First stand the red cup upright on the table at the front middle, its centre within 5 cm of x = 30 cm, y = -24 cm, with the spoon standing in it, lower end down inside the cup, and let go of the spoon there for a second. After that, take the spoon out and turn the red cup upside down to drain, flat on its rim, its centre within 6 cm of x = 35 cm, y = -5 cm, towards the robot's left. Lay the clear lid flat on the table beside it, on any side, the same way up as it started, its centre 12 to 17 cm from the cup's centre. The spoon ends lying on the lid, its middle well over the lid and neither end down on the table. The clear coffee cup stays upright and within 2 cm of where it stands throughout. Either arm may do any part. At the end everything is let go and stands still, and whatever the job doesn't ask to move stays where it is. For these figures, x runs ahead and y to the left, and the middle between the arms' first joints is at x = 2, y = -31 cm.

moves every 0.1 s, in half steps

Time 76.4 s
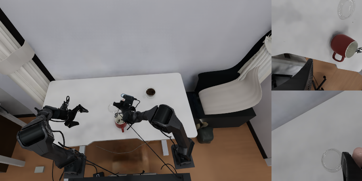C558 R474736377472558576587549495009 L413733347548583527565445553099

R463550544462504534492
R461556544460504534492
R461564544458504529492
R463572544458506529492
R472554528471502518492
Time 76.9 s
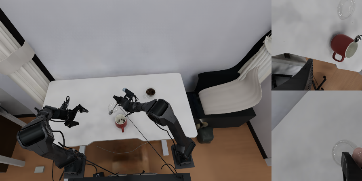C558 R468746386462569562575562478009 L413733347548583527565445553099

R474556528471504518492
R470560534469504520492
R474548526473504518492
R478556529469506518492
R474562534467504520492
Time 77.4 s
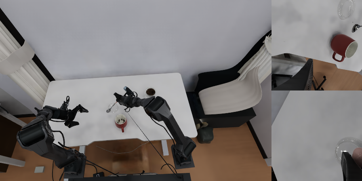C558 R464757393455574549565565461009 L413733347548583527565445553099

R474552528471504518492
R480562527467504516492
R482564525469502514492
R485556521473502510492
R493556514480502507492
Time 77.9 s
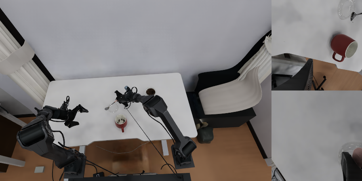C558 R461769399447577535557563447009 L413733347548583527565445553099

R494550506486500505492
R494546504492500503492
R494538504494500504492
R494530502
R494526502
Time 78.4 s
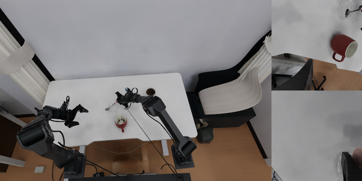C558 R460776400446578532555561443009 L413733347548583527565445553099

R496524502
R496524500
R498522500
R498522502
R496516502
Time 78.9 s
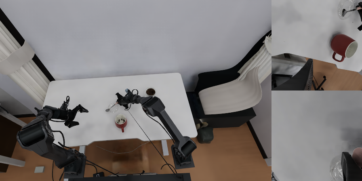C558 R460780399446578531555561443009 L413733347548583527565445553099

R496512502
R496506500
R496504500
R498506500
R498506500
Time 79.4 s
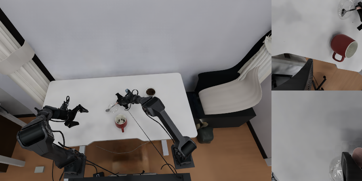C558 R460780399446578531555561443009 L413733347548583527565445553099

R498506500
R498506500
R498506500
R498506500
R498506500
R498506500
R498506500
R498506500
R498506500498500500528
R498506500498500500528
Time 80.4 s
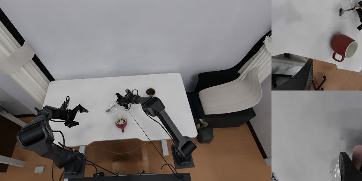C558 R460780399446578531555561443024 L413733347548583527565445553099

R498506500498502500521
R498506500
R498506500
R498506500
R498506500
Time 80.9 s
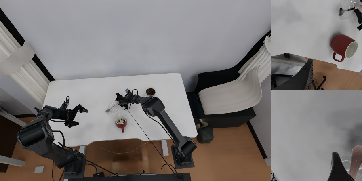C558 R460780400446578531555561442036 L413733347548583527565445553099

R498506500
R498506500
R504474494
R513444491
R528420470500494492507
R539408454503490486507
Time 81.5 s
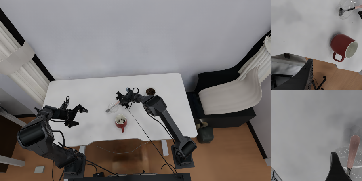C558 R463772397448579531557560444041 L413733347548583527565445553099

R544428439505484476513
R544452431508482470510
R539470426508480468514
R535474422508478470509
R529476424510476471514
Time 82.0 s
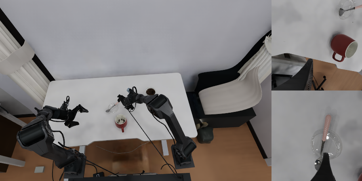C558 R472762384460587529575549455062 L413733347548583527565445553099

R523476423510476473510
R517480421510476471515
R517484419508476470510
R515484421510476467515
R513484423514478465510
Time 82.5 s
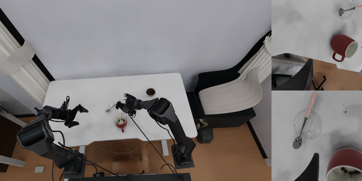C558 R476757369473592529590535473086 L413733347548583527565445553099

R503482426518478461512
R496480428520476461507
R488478429520478461507
R484478437518480467500
R483478447516484473500
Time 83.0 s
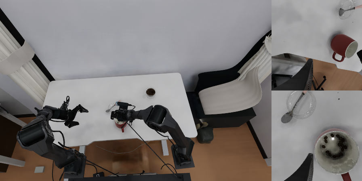C558 R473753354490592537599514493098 L413733347548583527565445553099

R488484467511490483500
R490488473509494487500
R491490475507496488500
R493492478507496488500
R493494478507494488500
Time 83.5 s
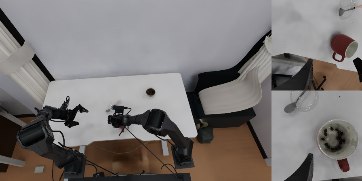C558 R471750349495591541600506499098 L413733347548583527565445553099

R495496482507496488500
R495498482507496490500
R495500484505496490500
R495500484505496490500
R497502488504498492500
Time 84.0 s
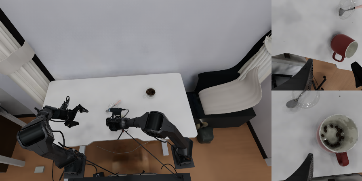C558 R470748346498590544600501502098 L413733347548583527565445553099

R500502492504498494500
R502504496
R502506498
R502506498
R502506498
R502506496
R502506498
R502506498
R504506498
R504506498
R502506498
R502506498
R504506498
R501530510
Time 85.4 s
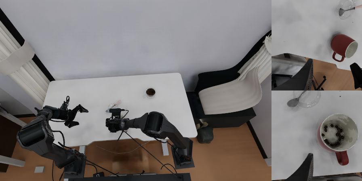C558 R469748345499589545600500503098 L413733347548583527565445553099

R501554524
R498574534
R495582542
R494558532
R492550526
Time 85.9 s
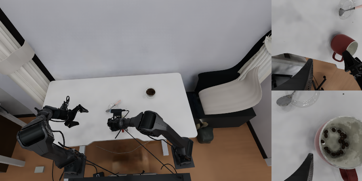C558 R470761351501589545600498503098 L413733347548583527565445553099

R492548526
R492548526
R497546524
R497540520
R495538518
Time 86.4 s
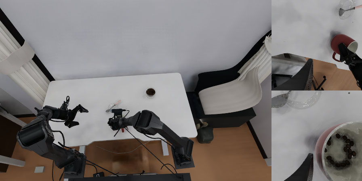C558 R470769355500589545600498503098 L413733347548583527565445553099

R495526512
R496516508
R498508504502500500460
R496506502502500500460
R498506502502500500460
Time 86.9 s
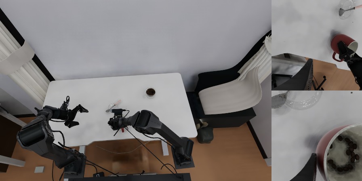C558 R469771356500589545600498503090 L413733347548583527565445553099

R498506502500500500460
R498506502500500500460
R498490502
R498474502
R500456500
R500440502
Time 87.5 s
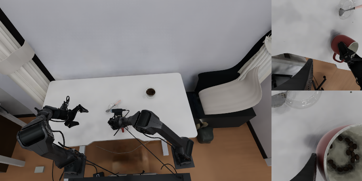C558 R470770355500590544600498503090 L413733347548583527565445553099

R498446504
R498462504
R498478504
R498482504
R498482504
R498482504
R498482504
R498482504
R498482504
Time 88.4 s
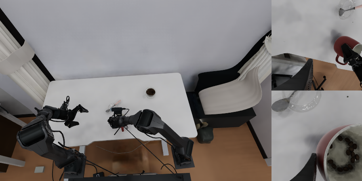C558 R470766355501590544600498503090 L413733347548583527565445553099

R498482504
R498484504
R498488502
R498488502
R498488502
R498488502
R498488502
R498488502
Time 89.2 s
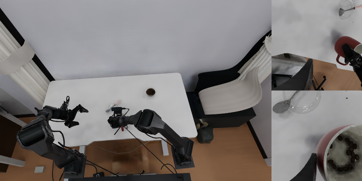C558 R470765356501590544600498503090 L413733347548583527565445553099

R498490502
R498494502
hold
hold
hold
R494494508498508506490 L502500506498496498500
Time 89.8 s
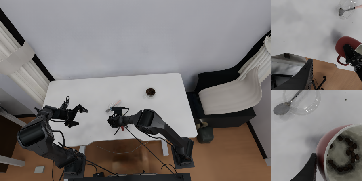C558 R470764356501589545600498502090 L413733347548583527565445553099

R489490513491516511490 L501498512498492496500
R483482521485526517490 L501498520497490492500
R478476529481534523490 L500496526497488492500
R476474531478536525490 L500494530499488490500
R474474530476536527490 L502494530499488490500
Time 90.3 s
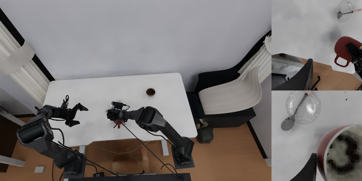C558 R466760360498594535598509482090 L413733350550582528559444558099

R472476528476534529490 L504494534497486488500
R470478528474532530490 L504494536497486488500
R470480528474530530490 L504494538497484486500
R468480530472530530490 L506494538497486486500
R466484530472528532490 L506492538497486486500
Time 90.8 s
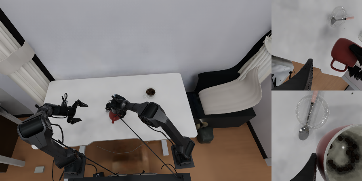C558 R462755366486597520588521458090 L413734356554579531548441565099

R466486530472528532490 L506492538495486486500
R464486532472528534490 L508492539495486486500
R462486534472526534490 L508492539497486486500
R462484534472526536490 L508492539497486486500
R460484536472524538490 L508492539497486486500
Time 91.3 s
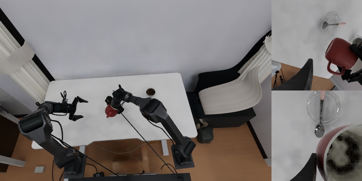C558 R457752372469595505574527438090 L413733363557575534536440572099

R460484536472524538490 L508492541497486484500
R460484538471524540490 L508492541497488484500
R460484538473524540490 L508492541497488484500
R459484540473522540490 L508492539497488486500
R457484539473522542490 L508492539497486486500
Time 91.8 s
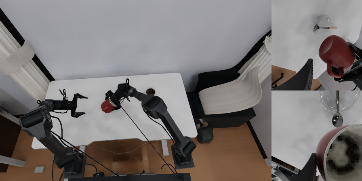C558 R451750378447585494556530423090 L413734370560571537523440576099

R457484539473522542490 L508492539497486484500
R459484542473522544490 L508492541497488484500
R459482542473522544490 L508492541497488484500
R459482544475522547490 L508490541497488486500
R461482544475520545490 L508490539497488486500
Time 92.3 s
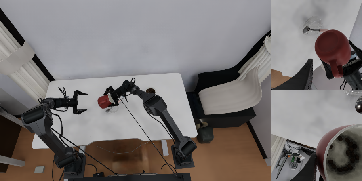C558 R444749386426566490537528411090 L413734377563566541510441580099

R470484532484516533490 L506490528499492490500
R474484528484514531490 L507492524499494490500
R474484526486512531490 L507492522499494490500
R474482528486512531490 L509492523499494490500
R480484525488510525490 L507492518500496492500
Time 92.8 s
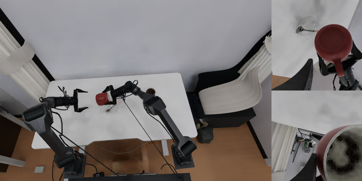C558 R440749390415551491525525407090 L413734381564564544502442581099

R487484523491510521490 L507490516500498492500
R487482521491510521490 L507490516500498492500
R487482523491510523490 L507490518500496492500
R487482523490510525490 L507492520500496492500
R489482521491510521490 L507492518500496494500
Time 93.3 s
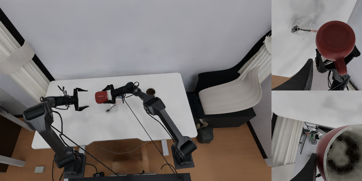C558 R438750394409542494517524404090 L414734383565561545498443582099

R493482516493508516490 L507492512
R495482512495504512490 L507492508
R496482508497504510490 L505492508
R496484508496504508490 L506492506
R496486506496502508490 L506492506
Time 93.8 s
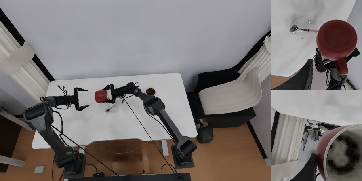C558 R437749394408539495515524404090 L414734384565561545497443582099

R496486506496504506490 L506492506
R498486506496504506490 L506492506
R498486506496504506490 L506492506
R498486506496504506490 L504492506
R496484508496504508490 L502494504
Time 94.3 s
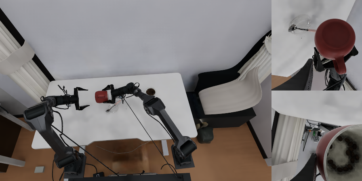C558 R437750394408539495515523404090 L414733384565561545496443582099

R496484508496504508490 L502496502
R496484508496504506490
R496484508496502506490
R496484508496504508490 L515516509502500496500
R498484506496504506490 L531536520504500494500
R498488504496502506490 L546554529504500494500
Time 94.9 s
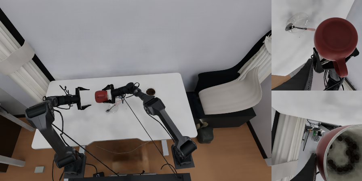C558 R437749394408539495515523404090 L418736386567558546494442581099

R498486506496502506490 L548560531504498496500
R498484506496504506490 L535548524
R498484506496504506490 L527538524
R498486506496502506490 L523532523
R496484506496502508490 L521526521
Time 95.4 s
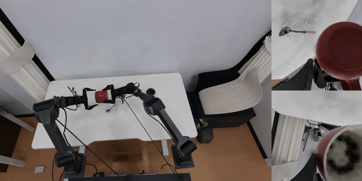C558 R437750394408539495515523404090 L426744391568556547492442581099

R496482506496504508490 L517522519
R498484506496502506490 L513520515
R498486506496502506490 L511518515
R498484506496504506490 L507514510
R498486506496504506490 L505514510
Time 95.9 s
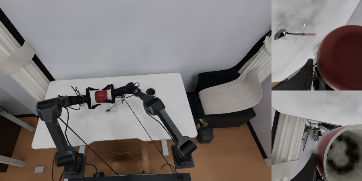C558 R437749394408539495515524404090 L429747393568556547492442581099

R498488506496502506490 L505514508
R498484506496504506490 L507516510
R498484506496504506490 L507516510
R498486506496504506490 L504512506
R498484506496504506490 L500508504
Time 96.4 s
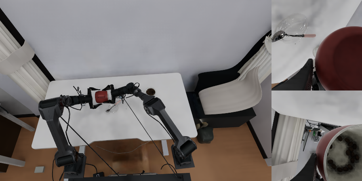C558 R437750394408539495515523404090 L432748395568556547492442581099

R496482506496504506490 L496506504502500504460
R496482508496504508490 L496506502502500504460
R496482504496502506490 L494502504502500504460
R496482504496502506490 L494504502502500504460
R494482504496502508490 L494504504502500504460
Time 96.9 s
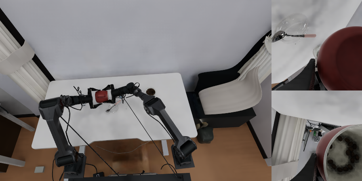C558 R438750395408539495515523404090 L432749395568556547492442581093

R494482504498502508490 L494504502
R494482504498502506490 L494504502
R496482504496502506490 L494502504
R494482504496502508490 L494504502
R494482504496502508490 L494504504
R494482504496502506490 L494504502
R496482504496502506490 L494504502
R496482504496502508490 L494504502
R494482504496502508490 L494504502
R494482504496502506490 L494504502
R494482502496502506490 L494504502
R496482504496502506490 L494504502
R496484504496502506490 L494502502
R496482504496502508514 L496502502
R494482502496502508511 L496502502
R494482502496502506510 L496504502
R498494504496502504500 L502492500
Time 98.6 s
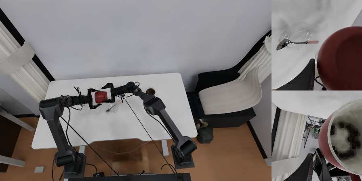C558 R437746395407537495515524404099 L430752395565560547494442581093

R500506502494502502500 L508482500502502494490
R500512500494502502500 L510478501502502492490
R502516500494504500500 L510478501502502492490
R502516502494504500500 L510478501502502492490
R524510505494504500500 L510478501502502492490
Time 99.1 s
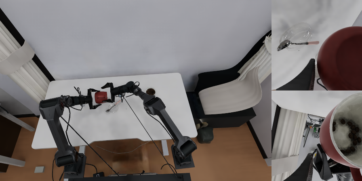C558 R437745395407536495515525404099 L430752395565560547494442581093

R546504509494504500500 L510478501502502492490
R569492510494504500500 L508480500502502494490
R581482511494504500500 L508482500502502494490
R570482506496504500500 L504484500
R560468504 L504486500
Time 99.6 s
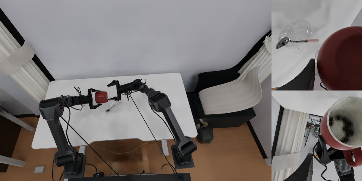C558 R449739396407537496514524404099 L431751395566559547494442581093

R554458501 L502486502
R546460499494502502500 L502488502
R548456499494502500500 L502488494504504506490
R550454497494502498500 L501490488505508516490
R540472496492502498500 L501492488505508516490
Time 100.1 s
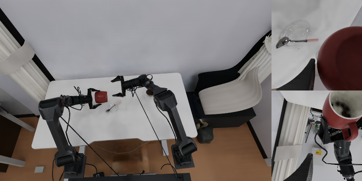C558 R458726397406535496514526404099 L430750394565560547497441580093

R524492497492502498500 L499500480506512526490
R510514497492502498500 L498502474508516535490
R504524496490502497500 L496502468509518543490
R504524498490502497500 L494500468511520547490
R504522498492502498500 L492498467511520549490
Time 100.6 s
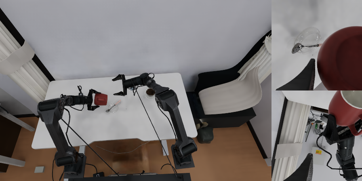C558 R460723397406535496514526404099 L430750390556570544518438577093

R502522498492502498500 L490498467511520549490
R502522500492502498500 L488496467511518549490
R504522500492502498500 L486496467511518549490
R502520498492502500500 L484498469511518551490
R502520500492502500500 L482498471511518551490
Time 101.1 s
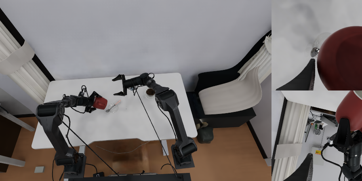C558 R460724396407535496514526404099 L429749382537583542551445566093

R502520500492502500500 L480498473513516551490
R502520500492502500500 L479496477515516549490
R502520500492502500500 L481498483519516549490
R504520502492504500500 L481500489521514547490
R502520502492504498500 L479506489521514549490
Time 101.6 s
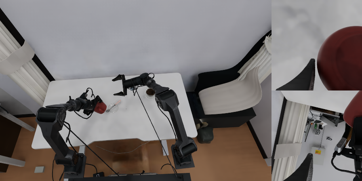C558 R460723396407535495514525404099 L428750376518588544574459553093

R504522502492504498500 L477510489521514549490
R502520502492504500500 L473518486519512549490
R502522502492504500500 L474510494512508539490
R504522502492504498500 L467518490509506543490
R504520502492504498500 L461532484507506547490
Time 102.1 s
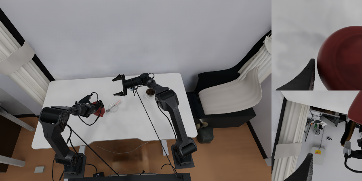C558 R460723396407535495514525404099 L426754372501587550587475542093

R502520502492504500500 L457548475507508555490
R502522502492504500500 L467552480513512553490
R502522502492504498500 L477548489519516549490
R504520502492504498500 L484542501520514535490
R502520502492504500500 L489534509519512523490
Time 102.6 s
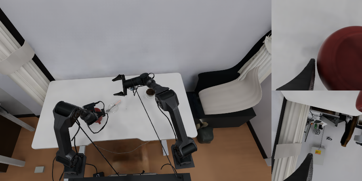C558 R460723396407535495514525404099 L422766366482583552595500533093

R502520502492504500500 L493524514517508515490
R504520502492504498500 L493514514515504511490
R504522502492504498500 L493508514514504507490
R502522502492504500500 L493506514514502507490
R502520502492504500500 L493506514512502505490
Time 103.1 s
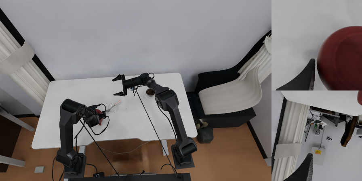C558 R460723396407535495514525404099 L423771366481581555595502530093

R502520502492504498500 L491506513512502505490
R504522502492504498500 L493506514512502505490
R502520502492504500500 L493512510510500505490
R502520502492504500500 L494510506508500504490
R504522502492504498500 L494508504
